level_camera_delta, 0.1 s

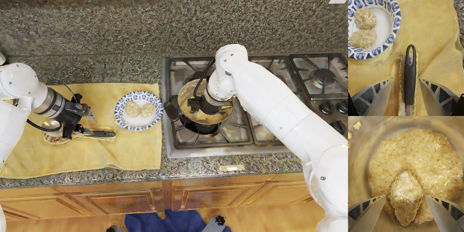R 116 668 443, -11 97 22, 99 10 3, 57. L -267 678 388, 37 92 14, -6 17 -98, 40. Camera 770, 1 84 54, 100 -2 0

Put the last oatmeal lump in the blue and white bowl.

R500500500500500500501 L494506501498505506499
